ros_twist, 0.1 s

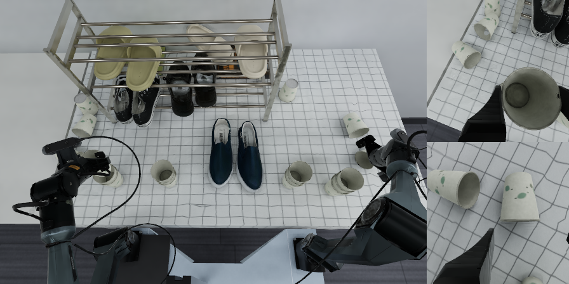R 300 -524 96, 27 -28 -92, -87 -49 -11, 99. L 215 381 214, 55 21 -81, 37 -93 1, 72. Camera 1 -4 869, 41 3 -91, 4 -100 -2

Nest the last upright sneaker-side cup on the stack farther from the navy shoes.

right_twist: {linear: {x: 0.000, y: 0.000, z: 0.000}, angular: {x: 0.00, y: 0.00, z: 0.00}}
right_gripper: {position: 0.099}
left_twist: {linear: {x: -0.004, y: 0.003, z: 0.001}, angular: {x: 0.00, y: 0.00, z: 0.03}}
left_gripper: {position: 0.070}
